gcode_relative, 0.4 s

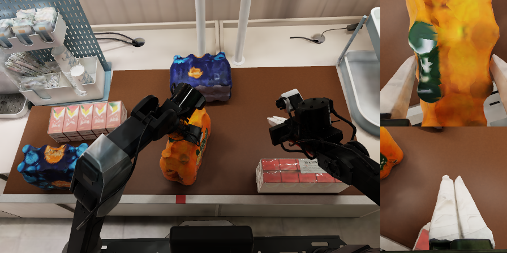R 352 -188 233, 71 29 -64, 38 -93 -1, 0. L 341 55 188, 30 -12 -95, -36 -93 0, 83. Camera -23 3 908, 47 4 -88, -1 -100 -6

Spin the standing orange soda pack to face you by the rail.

T2 G91 G1 X-20.3 Y-38.9 Z-1.9 A-0.3 B-1.2 C-31.5 S44.7
